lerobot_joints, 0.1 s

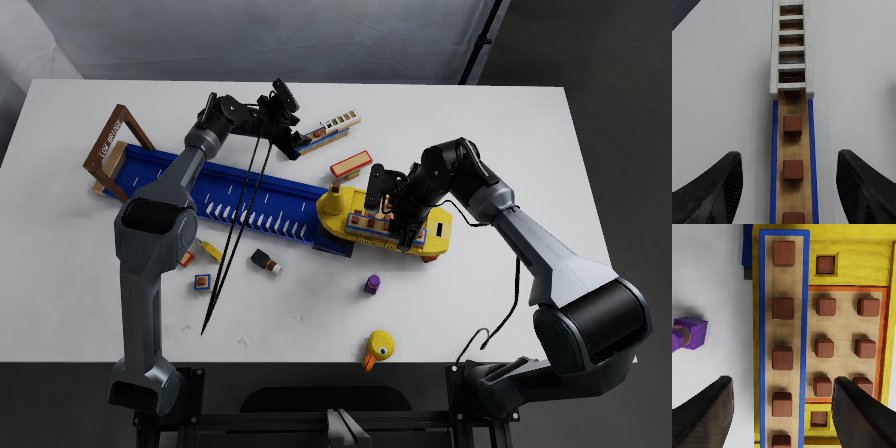R joints 42 97 -74 8 67 -55, 292 -131 151, 3 18 -98, 97 -23 -1, 53. L joints -16 136 -113 -44 46 75, 544 61 76, 36 -60 -71, -88 -47 -6, 52. Camera -6 2 851, 38 -2 -92, -1 -100 2
{"right_j1.pos": 41.6, "right_j2.pos": 97.5, "right_j3.pos": -73.7, "right_j4.pos": 7.9, "right_j5.pos": 67.0, "right_j6.pos": -55.1, "right_grip.pos": 53, "left_j1.pos": -16.1, "left_j2.pos": 136.5, "left_j3.pos": -112.6, "left_j4.pos": -44.5, "left_j5.pos": 46.4, "left_j6.pos": 75.1, "left_grip.pos": 52}

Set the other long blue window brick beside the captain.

{"right_j1.pos": 41.6, "right_j2.pos": 97.5, "right_j3.pos": -73.7, "right_j4.pos": 7.9, "right_j5.pos": 67.0, "right_j6.pos": -55.1, "right_grip.pos": 53, "left_j1.pos": -15.5, "left_j2.pos": 137.8, "left_j3.pos": -113.4, "left_j4.pos": -46.5, "left_j5.pos": 48.0, "left_j6.pos": 76.1, "left_grip.pos": 52}
